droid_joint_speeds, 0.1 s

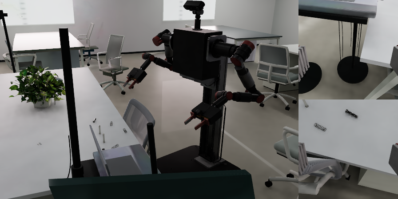R joints 66 -70 -71 -136 28 64 3, 356 -389 216, 78 3 -63, 1 -100 -4, 70. L joints -50 -89 106 -140 27 34 -20, 443 400 221, 93 -1 -36, -1 -100 1, 70. Torso joints 617. Base. Camera 1430 1403 868, -54 -77 -34, -81 58 0

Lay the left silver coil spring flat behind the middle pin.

[0.00, 0.00, 0.00, 0.00, 0.00, 0.00, 0.00, 0.00, 0.00, 0.00, 0.00, 0.00, 0.00, 0.00, 0.00, 0.00, 0.000, 0.037, -0.035, 0.06]
